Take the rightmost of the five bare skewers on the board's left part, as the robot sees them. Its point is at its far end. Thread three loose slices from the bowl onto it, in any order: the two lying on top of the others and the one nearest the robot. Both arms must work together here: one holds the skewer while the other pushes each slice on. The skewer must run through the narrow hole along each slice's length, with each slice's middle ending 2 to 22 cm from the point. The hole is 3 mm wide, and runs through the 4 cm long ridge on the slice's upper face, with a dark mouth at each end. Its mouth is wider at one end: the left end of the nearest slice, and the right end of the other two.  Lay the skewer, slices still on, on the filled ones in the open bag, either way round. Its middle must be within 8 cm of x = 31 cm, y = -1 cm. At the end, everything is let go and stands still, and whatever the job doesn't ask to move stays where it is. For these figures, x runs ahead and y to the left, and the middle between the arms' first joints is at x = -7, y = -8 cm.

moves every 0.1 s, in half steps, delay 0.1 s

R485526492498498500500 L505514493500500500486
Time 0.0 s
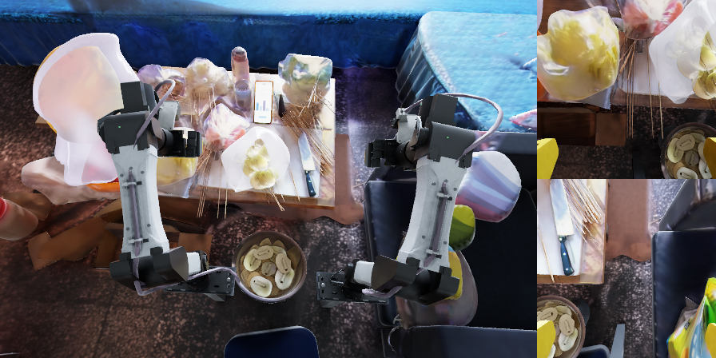C561 R582654349504589544600499492094 L443651359503587549600499497094

R472550484494496501500 L511528488500500500486
R460566475492494501500 L514538482500498500493
R471538480 L512520486
R471536480500498498500 L512518484502498502485
R467544480500498498500 L514524486504498501485
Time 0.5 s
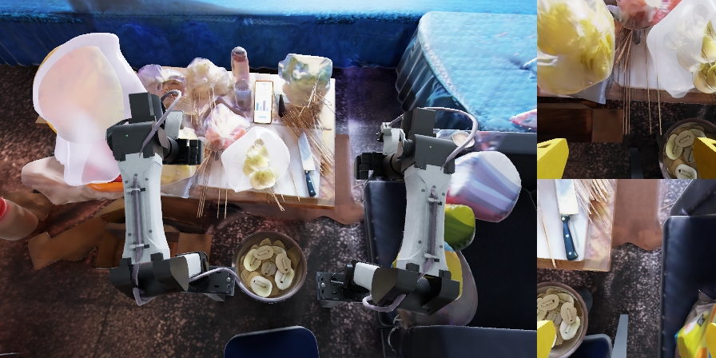C561 R576665346501592539600500497094 L444658357503588548600498497073

R460562473496498499500 L516534482502498502493
R473542481 L512522486
R475540483498502500500 L510522486502498500486
R472546484498500500500 L513526488502498500486
R462562475496498501500 L516534482502498500493
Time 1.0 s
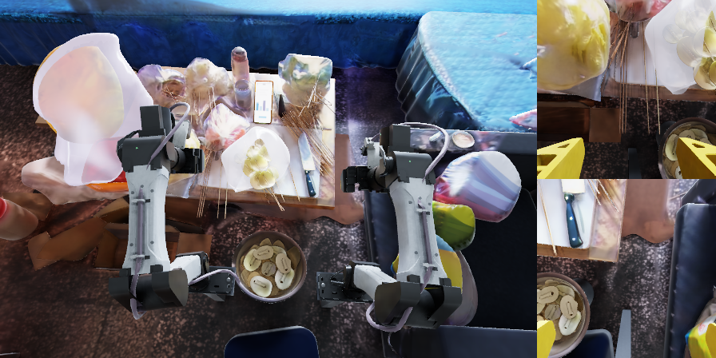C561 R568677342500594535600500501094 L447665354503588547600498497053

R473542481 L513522488
R473542481498500498500 L510522486502496502485
R470548484498500498500 L511526488502498502485
R463564477496498499500 L514536484502498502493
R477542483 L509524489
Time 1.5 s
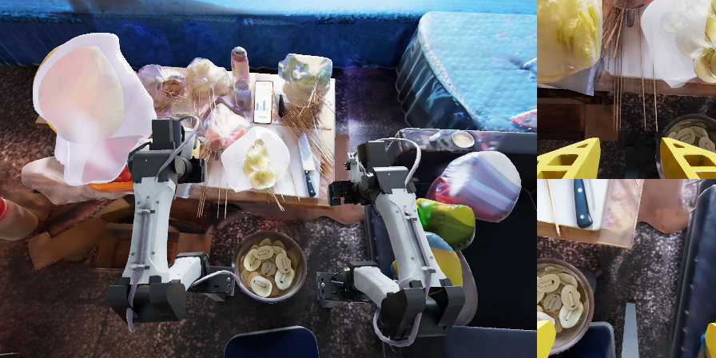C561 R561690337498596529600500506094 L450672351502588547600499497038

R477542483498502500500 L510524486502496500486
R472548486500502500500 L511526488502496502486
R463564477496498501500 L514534484502496502493
R475544481 L509524489
R475542483496502501486 L509524489502496500492
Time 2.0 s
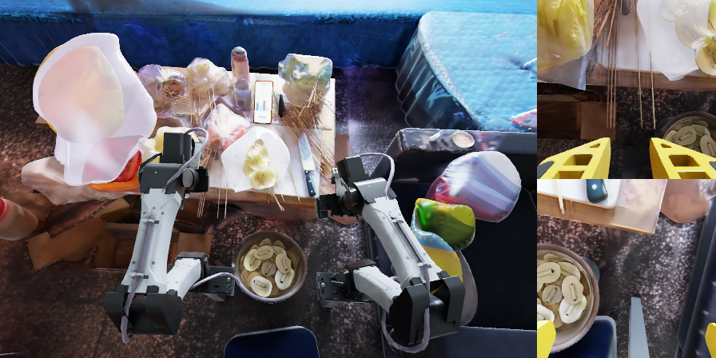C561 R554702332497597524600501510094 L453679348502589546600499498024

R470550486498502500486 L511528488502496500492
R464566477494500501493 L514536484
R477550481494502499500 L509524489
R477550481494502501485 L509524491
R472556484494500503485 L511528490
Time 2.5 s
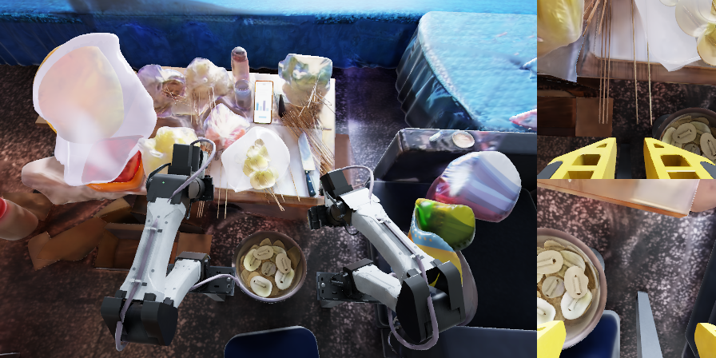C561 R548712329495598522599502513073 L455685345502589546600499498017

R466570474490500501493 L514536484
R477552477490502501500 L507524489
R475550477490502503486 L507524489
R467556478493500505486 L509528491502496502500
R461572469488498504493 L512538484
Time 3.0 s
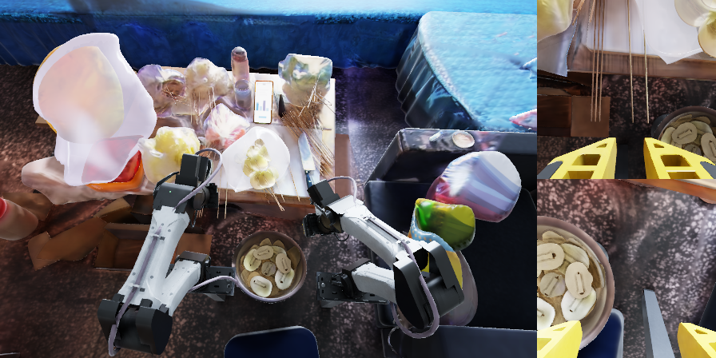C561 R542724326494598517599503516052 L458692342502589546600499498017

R474552471488500504500 L507526491
R474550473488500504485 L507524491502494502500
R464556477491500507485 L509528491502494502500
R459570467487498506493 L512536486
R475552467486500504500 L507526491502494502500
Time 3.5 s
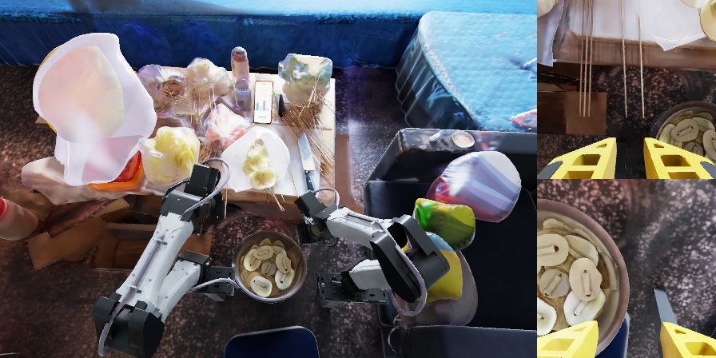C561 R536737322492599511598505519038 L460700339501589545600500498017

R474550469486500504487 L505524491504494501500
R466556472489500506487 L507528491504494501500
R461570465487498506493 L510536486
R477550467486500504500 L507524491
R475550467486500504500 L505526493502494500500
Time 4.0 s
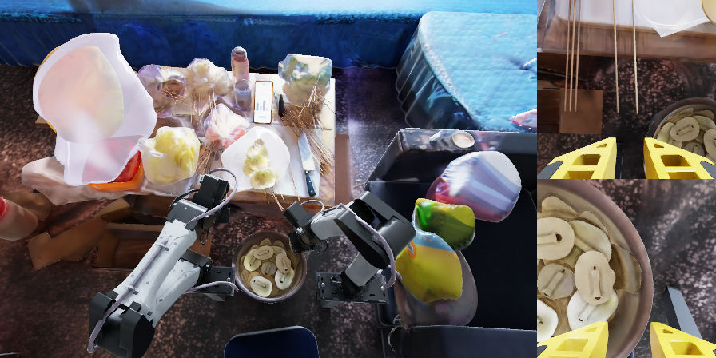C561 R530749317491600504597508521025 L463706336501589545600500498017

R466556472489498506500 L507528495504494499500
R461570465486496504500 L509536491
R474548471488500504500 L505526491
R467546478489498506500 L502524498
R456548488491498509500 L503526504504496501500
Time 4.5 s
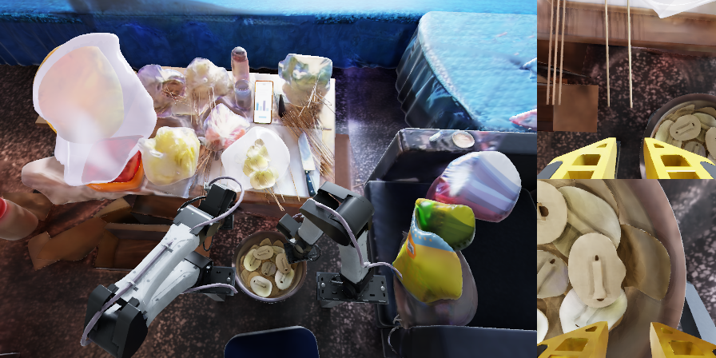C561 R526761312490599498597510524025 L465712335501589546600499500017

R453556484491494507500 L503530504
R464540487493496505500 L500526500
R473518496495500505500 L499528506
R478504503499502506500 L498530512
R478500505499502506500 L496532513
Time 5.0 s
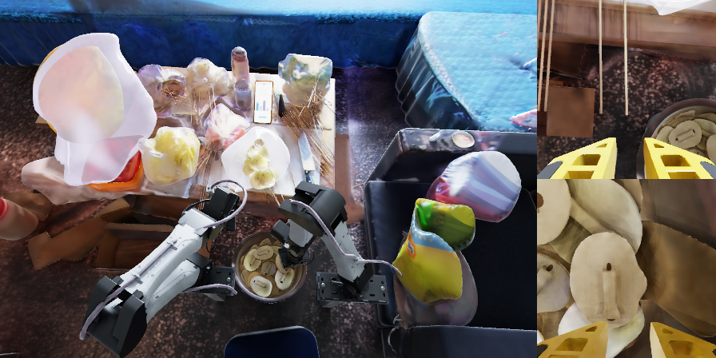C561 R522768309489599493596512526025 L466717336501588547600499500017

R482500504 L495524505
R484500502 L495518505
R486502502 L495516507
R488502502 L495518509
R492500501 L493520507
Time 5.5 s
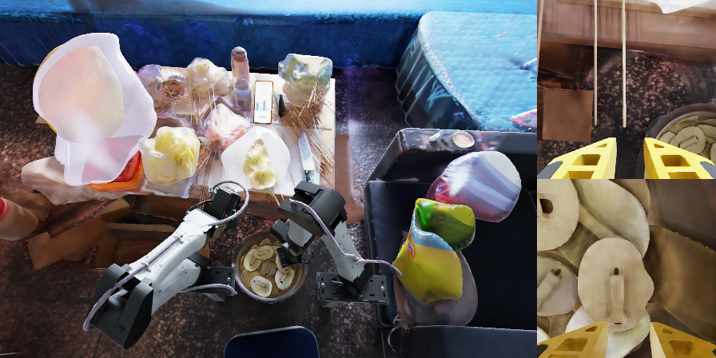C561 R521769309488599493596514525025 L466721338500588547600499501017

R494500501 L495518507
L495518507
L499514504
L498510500
L498506498
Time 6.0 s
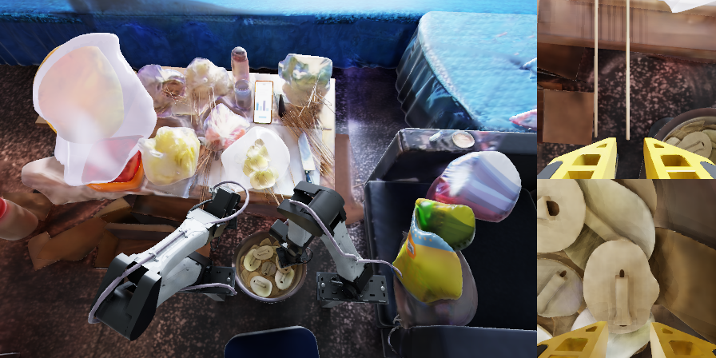C561 R520769310487599493596514525025 L465725339499589546600501502017

hold
hold
hold
hold
hold
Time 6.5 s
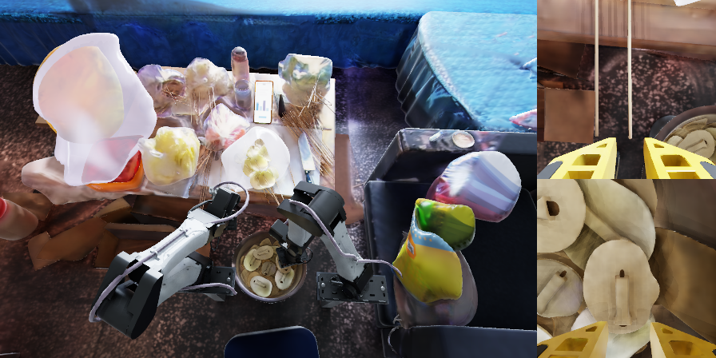C561 R520769310487599493596514525025 L465725339499589546600501501017

hold
hold
R494502499502498500500 L502504514
R488506498 L501508524
R490514497 L500514526
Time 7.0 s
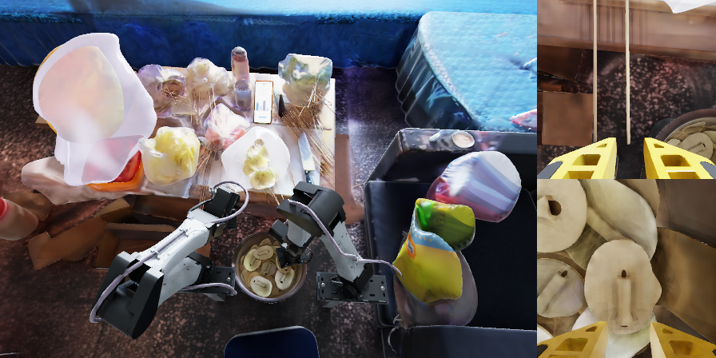C561 R519769309487599493595515527025 L465725341500588548600500501017

R494518499 L501516524
R502514500 L503508520
R502514500 L504506512
R500516502 L505504509
R500514502 L505504507
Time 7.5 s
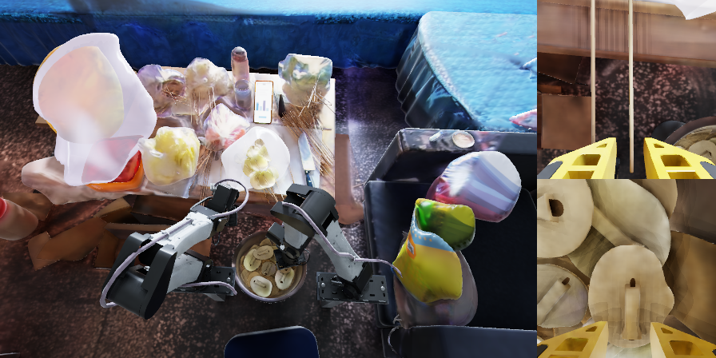C561 R517772309486599493595515527025 L465729344499589546600501501017

R504512499 L502510502
R502510500 L500516500
R502508500 L500516498
R502508500 L499512494
R502508500 L499506496
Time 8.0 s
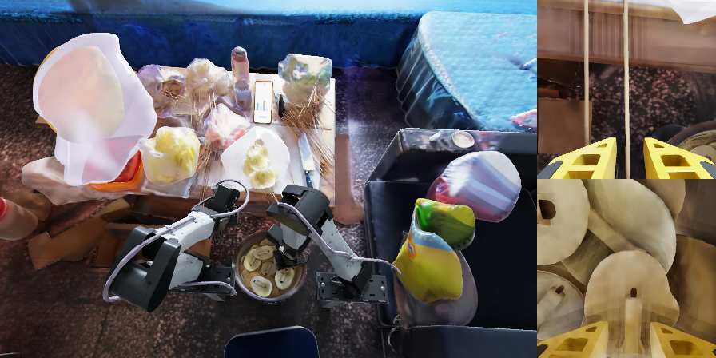C561 R517775308486599493595515526025 L465731344499589546600500501017

R502506502
R504504501
R504502501
R504502501
R504502501
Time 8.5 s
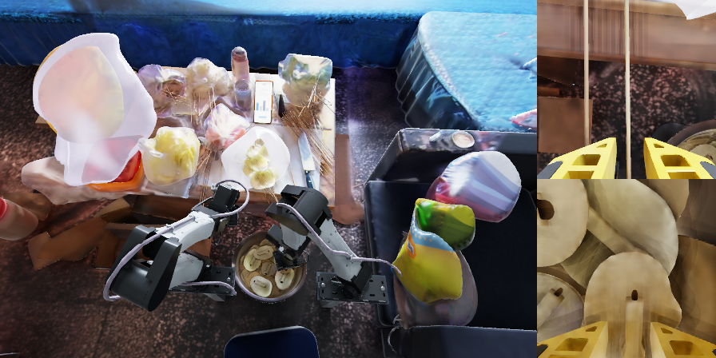C561 R517775308486599493595515526025 L465731344499589546600501501017

R504502501
R504502501
R504502499
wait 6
R502502500502500500475 L498500500500500500483
R502502500502500500475 L498500500500500500483
R502500498500500500492 L500500500
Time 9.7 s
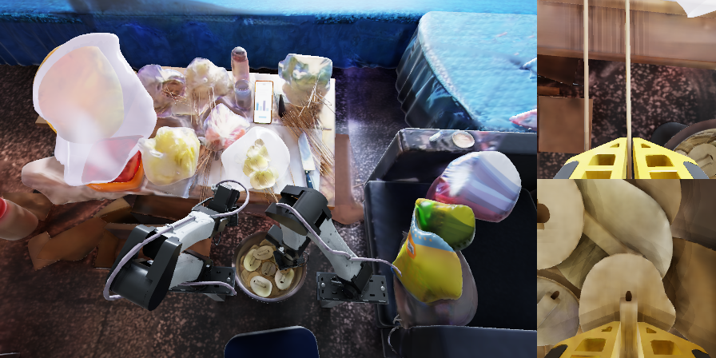C561 R518775309487599494596514526008 L465731344499589546600501501001

R499500496498500500493
R499500496498500500493
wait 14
R499494496 L500494488
R499488496 L500488474500498500500
R499472496 L500484454500494500500
R498456498 L500484443502490500500
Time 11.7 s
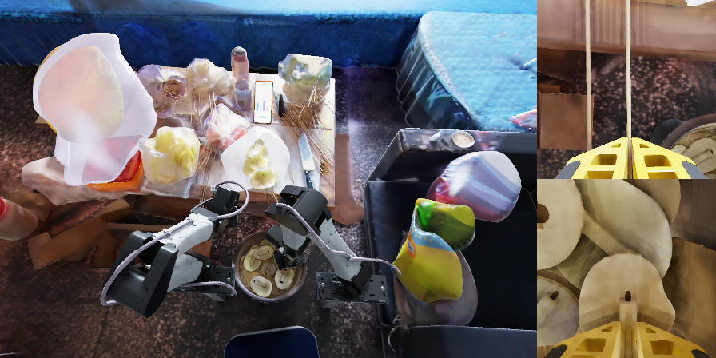C561 R518775309488599494596514526008 L465730340500590544600501499001

R494440503503492504492 L482478442504480499500
R487430512505484507492 L464470444506472499500
R490440516507474509492 L462446473508476501500
R494452517507468509492 L468426500512484500500
R502462514507464507492 L474408520512492500500
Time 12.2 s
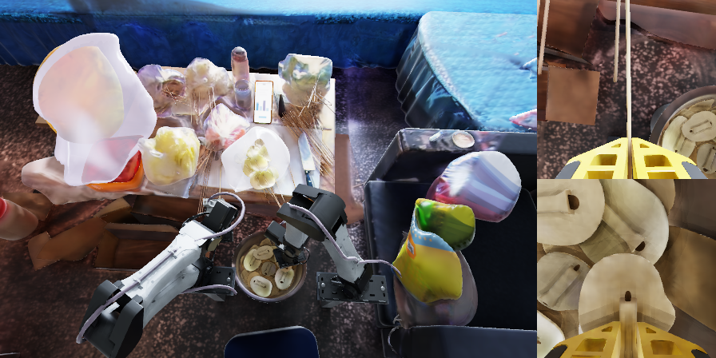C561 R517766309488599493593513533008 L460725327495591542600501508001

R503472510505470505492 L488416530516498498500
R500470512507468507492 L490416528514504498500
R502466514507464505492 L485414520508508501500
R500462516507464507492 L483406525510510501500
R501454520509456509492 L486424530510528499500
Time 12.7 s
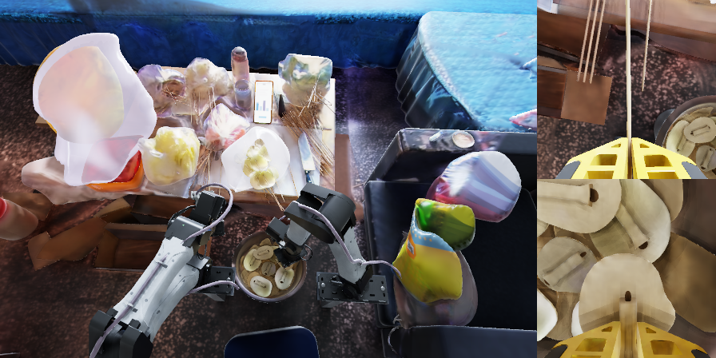C561 R519762310490599492586513550008 L455710331494588546599501511001

R501446524511450509492 L484450530508544499500
R502428526511446509492 L486468528504558499500
R502414530513442508492 L495470535506570499500
R497404535516444510492 L503472536508572499500
R488400542518448512492 L505472536510570499500
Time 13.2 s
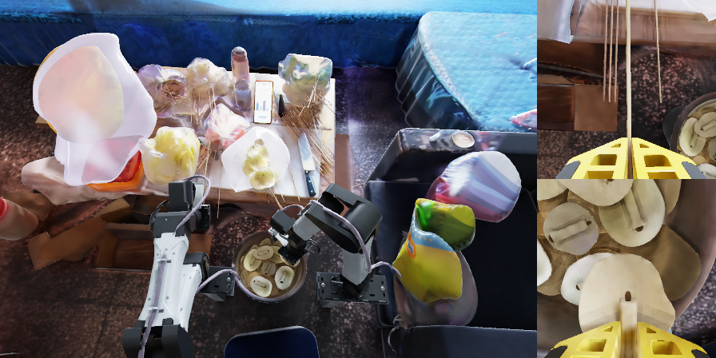C561 R523750311493599491568511572008 L448708335505589545600500490001

R487408538516454512492 L505468534512560498500
R489408540516456510492 L501466536514556500500
R494406543514456510492 L497466537514554500500
R494410543514458510492 L495468535512548500500
R492412556516458510492 L493470535512548500500
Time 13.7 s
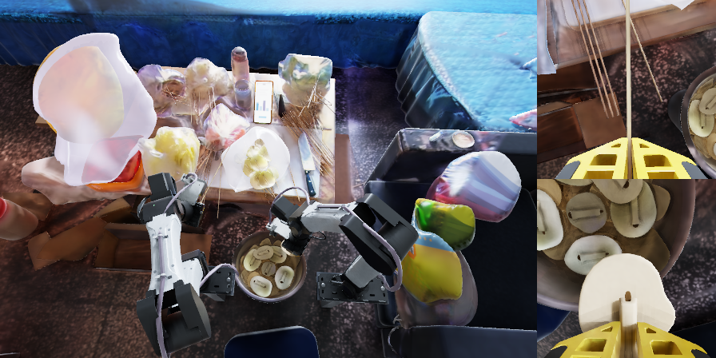C561 R525734316494600494549508587008 L446707338519589541592498461001

R496414559513456508492 L490472534512548498500
R496420559513458508492 L492472529512544498500
R495424567514456510492 L492472531512544498500
R498426573513456508492 L490472532512544500500
R498428577511456509493 L487472534512542500500
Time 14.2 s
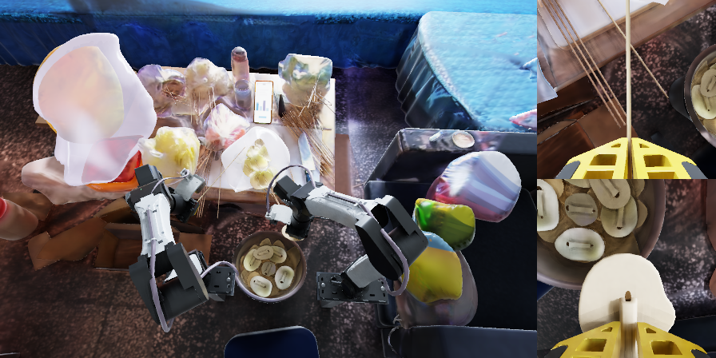C561 R525721327495600496529505596008 L443707342531589534580496440001

R501438579511456507492 L486474530512542500500
R503446578508456503492 L486474530512542498500
R505446580506456503493 L484476532512542498500
R504458556506466503492 L490478528512532500500
R504456558506466503492 L490478528512530500500
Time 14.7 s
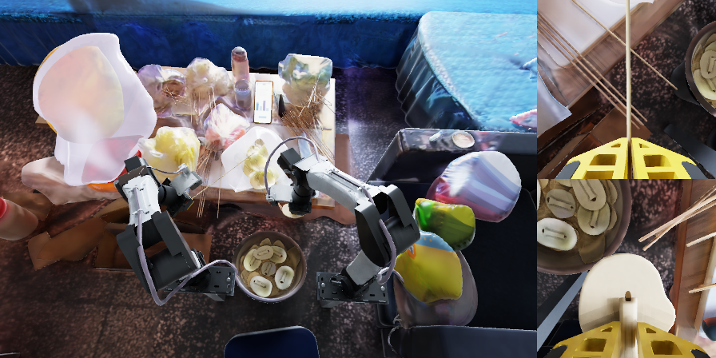C561 R526712343495600499508501600008 L440706346538588527563496423001

R504452560504464501492 L487478526510532499500
R505446580506460503493 L482480531510534497500
R504458558507468505492 L487482526510526499500
R502462556507470505492 L488480528510530499500
R499462563505470503492 L486478528508534499500
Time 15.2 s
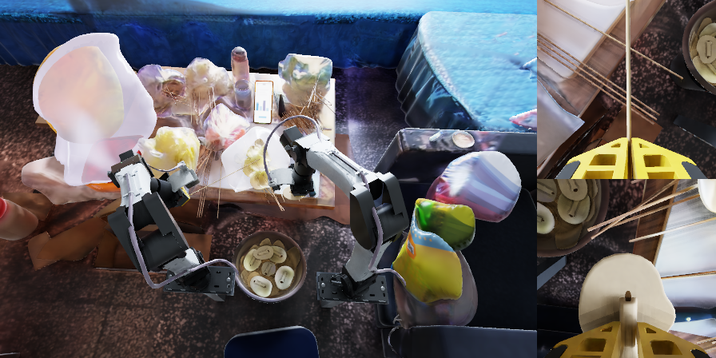C561 R526706354496600499490500600008 L438705348543588520549496413001

R494462574505472503492 L482482531510534499500
R490470572505478503492 L480484529510534499500
R484480563503486504492 L481484527508534499500
R483486555503490504492 L481486527508532501500
R488488546503494504492 L483488523508526501500
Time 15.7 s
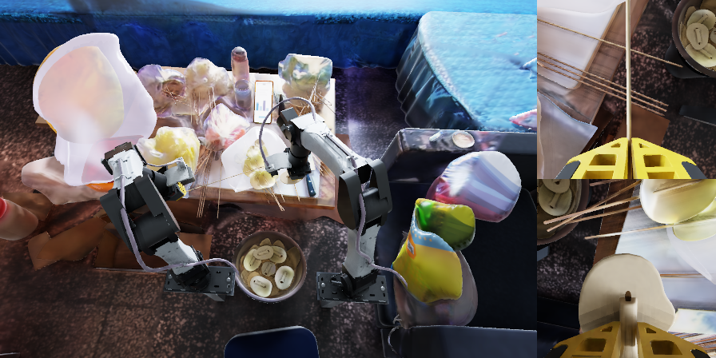C561 R523704368496600500480499598008 L435705352549587512529496404001

R496486529 L488488516506518501500
R493482521 L490490514504512501500
R488482514 L493490509504506501500
R484482514 L493490509
R489484510 L495490509
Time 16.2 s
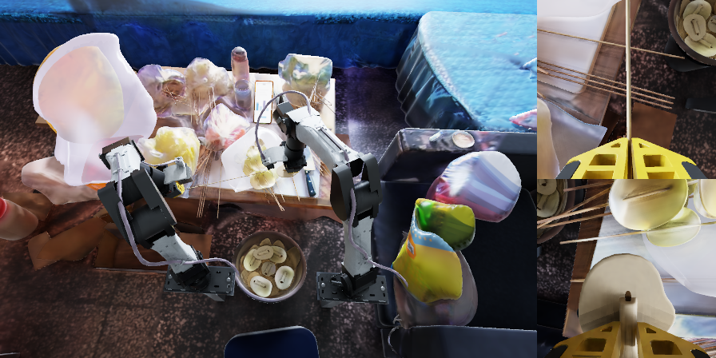C561 R521704373496600501480498598008 L434704353549587510521499402001

R488484504 L495490509
R484484498 L495492507
R479482495 L497496505
R479482495
R485484496
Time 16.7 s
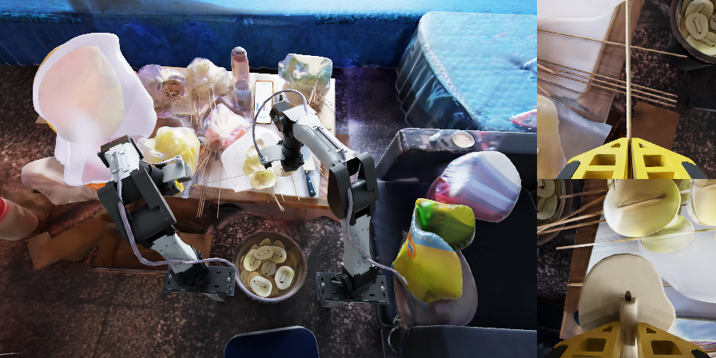C561 R518703373496600501479498598008 L433703354549587510521500402001

R492486499
R496486499
R496486499
R496486499
R496484499
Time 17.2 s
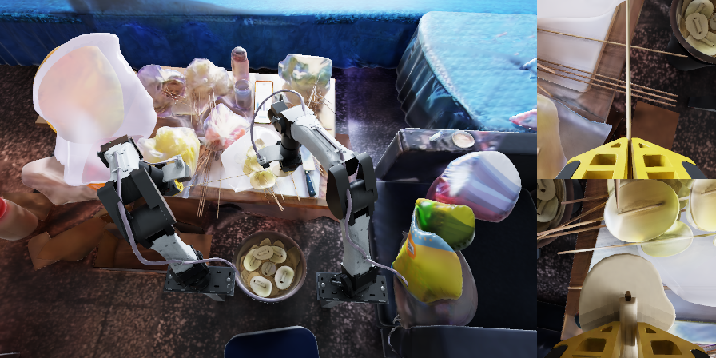C561 R518703373496600501479498598008 L433703354549587510521500402001

R496486501
R496490501
R496494499
R498496498
R498496498
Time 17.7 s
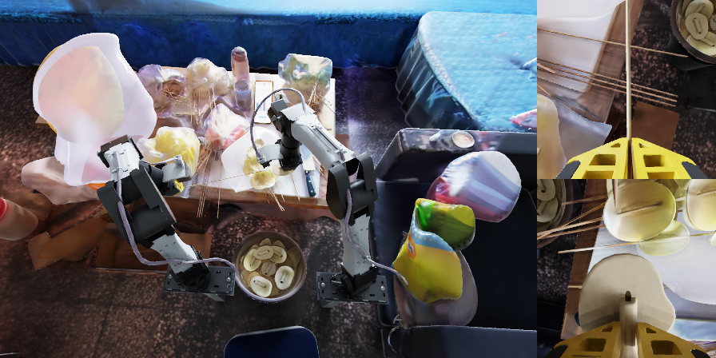C561 R518702374495600501479498598008 L433703354549587510521500402001

R498496498
R498496498
R500496500
hold
R500496500
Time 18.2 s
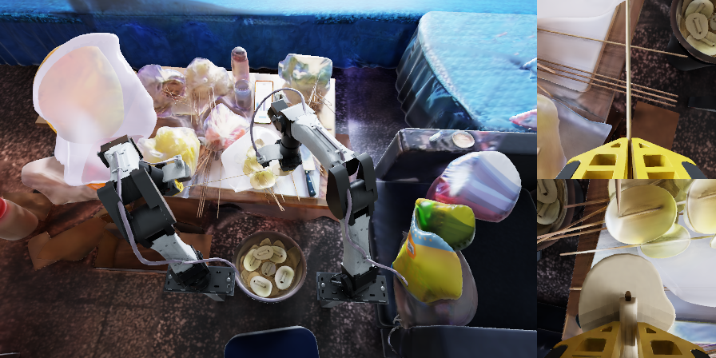C561 R517702373494600500479498598008 L433703354549587510521500402001

R500496500
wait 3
R496496499
R489494495
R487494494
R483494492
R483494492
R483494494
R488496498
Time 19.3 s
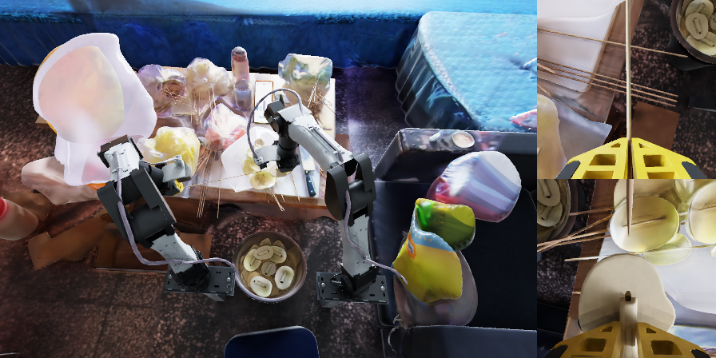C561 R514701372494600501477498597008 L433703354549587510521500402001

R494498499
hold
hold
R492498497
R487496496
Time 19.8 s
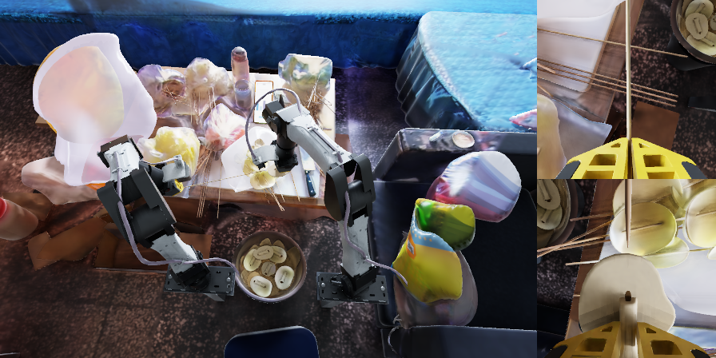C561 R514701372494600501479498598008 L433703354549587510521500402001

R488498498
R488500498
R488500498
R488502498
R492508499
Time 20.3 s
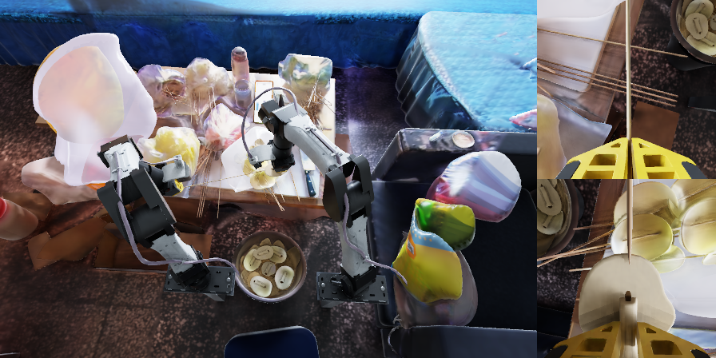C561 R511698371493600502479497598008 L433703354549587510521500402001

R498512500
R498514500
R500512500
R500512500
R500512500
R500512500
R500510500
R502506502
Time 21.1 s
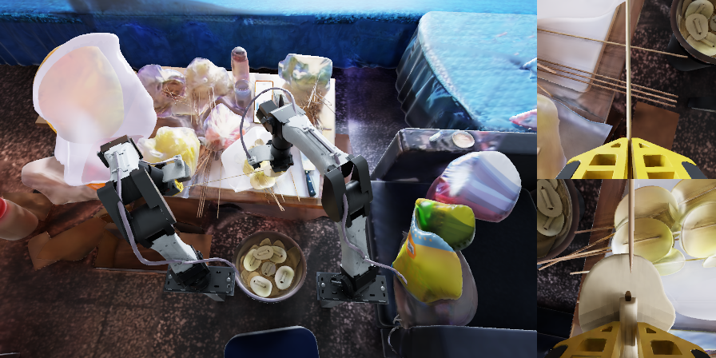C561 R510699371494600501479498598008 L433703354549587510521500402001

R500504502
hold
hold
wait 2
R496498501
R492496499
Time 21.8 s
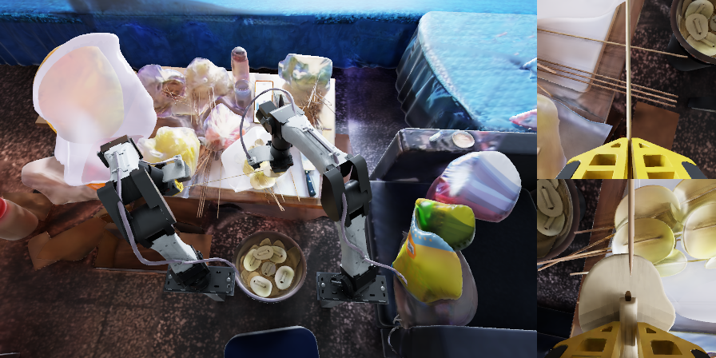C561 R510700371494600501479498598008 L433703354549587510521500402001

R486494498
R485496496
R483498496
R485500496
R485500496
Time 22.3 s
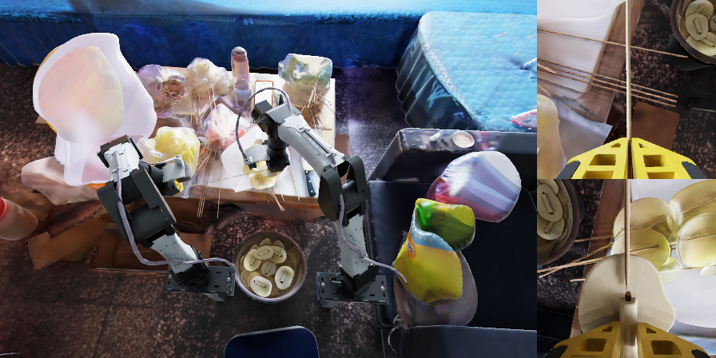C561 R506699370494600501478497598008 L433703354549587510521500402001

R485500496
R492500497
hold
hold
hold
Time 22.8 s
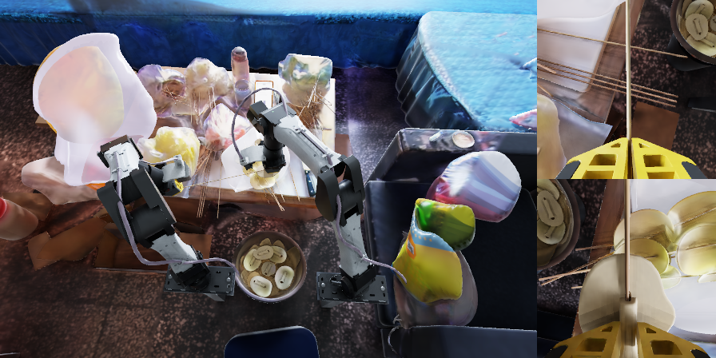C561 R504699370494600501479498598008 L433703354549587510521500402001

hold
R496500499498502500509
R490500497499502504500
R483502496499502506500
R481504493497502508500
R477504491497502508500
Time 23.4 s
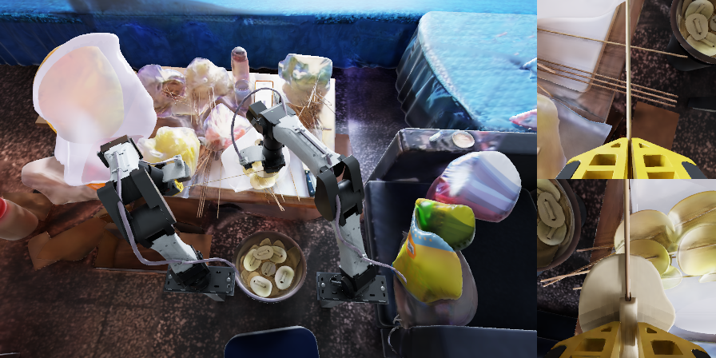C561 R504699370494600501480498598009 L433703354549587510521500402001

R473504492497500508500
R466504489497500508500
R464504489497500506500
R460502491497500508500
R460500491497500508500
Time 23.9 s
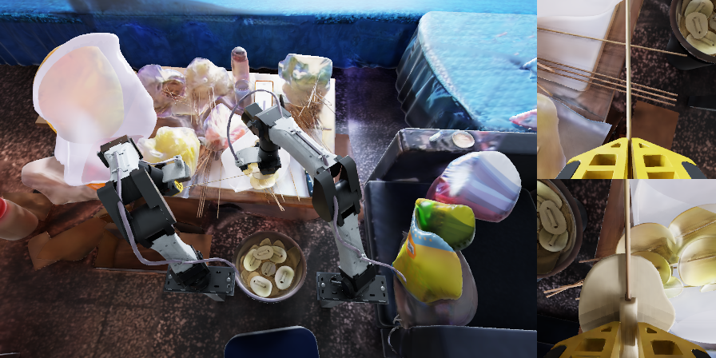C561 R499699368493600500480498598009 L433703354549587510521499402001

R460500491499500506500
R456500490499500506500
R452502488503500506500
R448502487505502507500
R450502489507502507500
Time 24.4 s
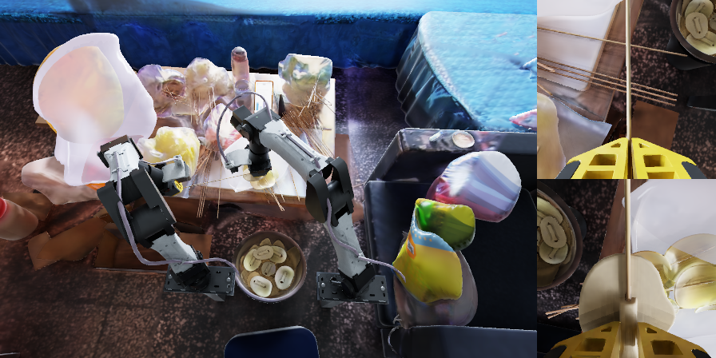C561 R491700367490600502479496598009 L433703354549587510521499402001

R456502492507502505500
R465504495506502503500
R475504497
R480502499
R480500499505502503500
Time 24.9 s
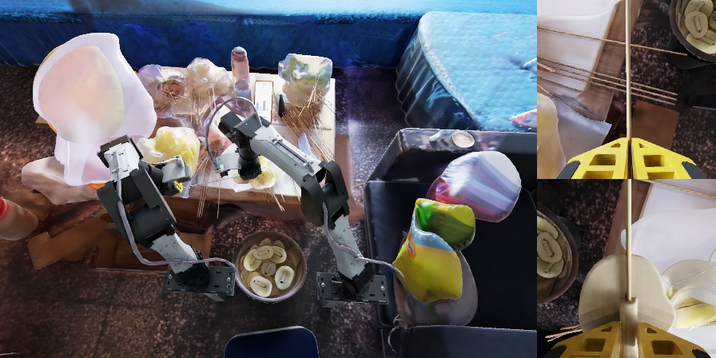C561 R485700365489599506480492598009 L433703354548587510521500402001

R478500499505500503500
R478502499505500503500
R478502499504500501500
R478502499
R484502498
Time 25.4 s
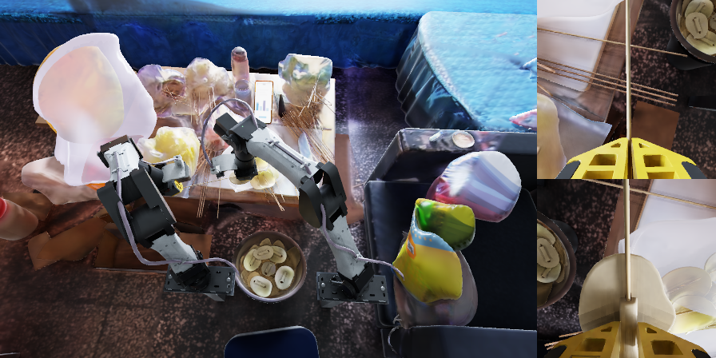C561 R482700365489599508480490597009 L433703354549587510521500402001

R490502501
R492502501
R492502501
R494502501
R494502501
R494502501
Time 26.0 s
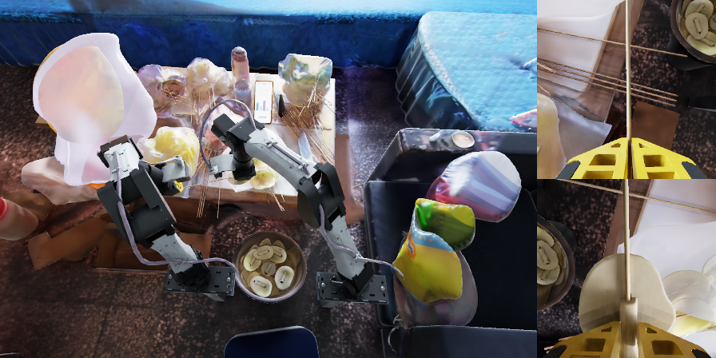C561 R481700365488599509480489597009 L433703354549587510522499402001

R496502499
hold
hold
hold
hold
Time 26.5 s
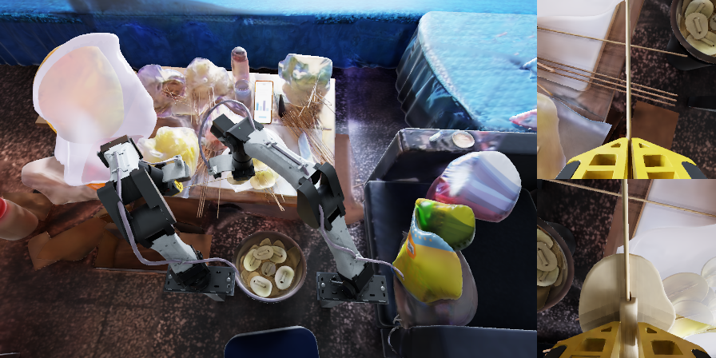C561 R480700365488599509480489597009 L433703354549587510522499402001

hold
R500500500500500502514
R500500500500500502514
R504502497500500500508
R505502495
R505502495
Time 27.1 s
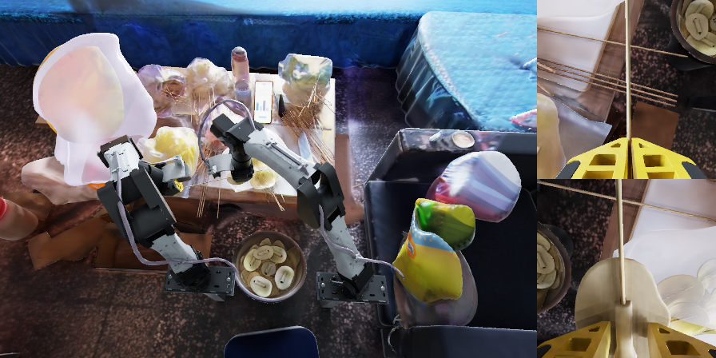C561 R480700365487599510480488597022 L433703354549587510522499402001

R505502495
R509488495500500498512
R513470494500500498512
R515454494500500498506
R512438500
R501444510509500507500
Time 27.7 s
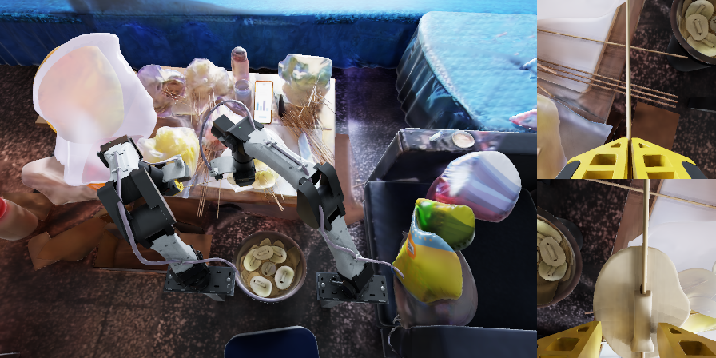C561 R482698362491599506480492598033 L433703354549586511522500402001

R498460512509500507500
R499468510507502505500
R499468510507500505500
R499468510507500505500
R499470510507500505500
R501474510507500505500
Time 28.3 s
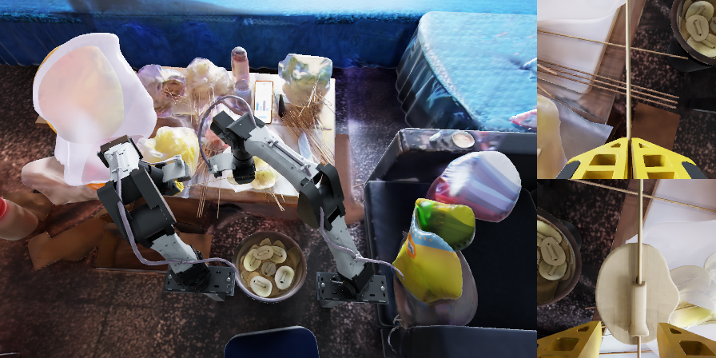C561 R482695363489599507480490597033 L433703354550586511522500402001

R503480506
R503482504
R503484504
R500486502
R500494502
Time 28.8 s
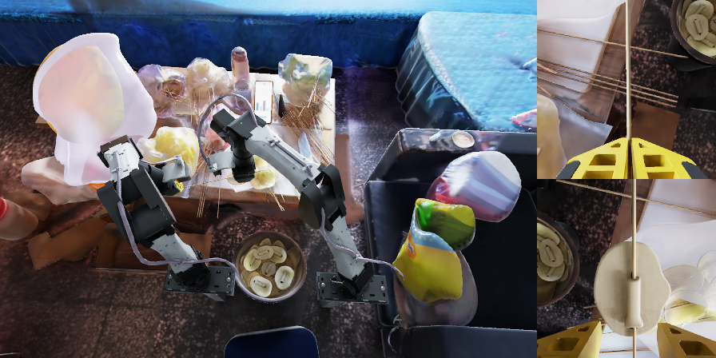C561 R482693363488599509480489597033 L433703354549587510521500402001

hold
hold
hold
hold
hold
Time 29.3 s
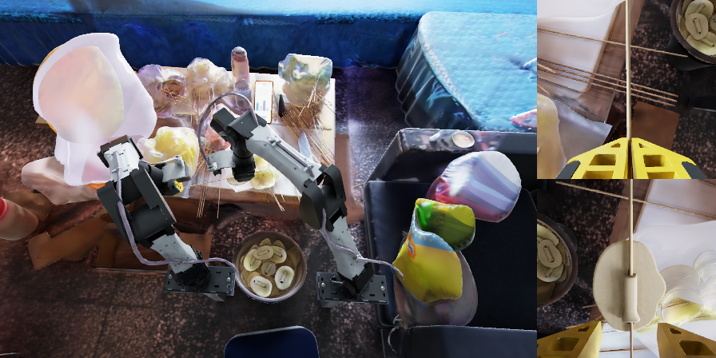C561 R481693363487599510480488597033 L433703354549587510521500402001

R509502481494516499500
R517500461490532501500
R523502448488546502500
R522502442486554502500
R518510437484558502500
R516520437482558502500
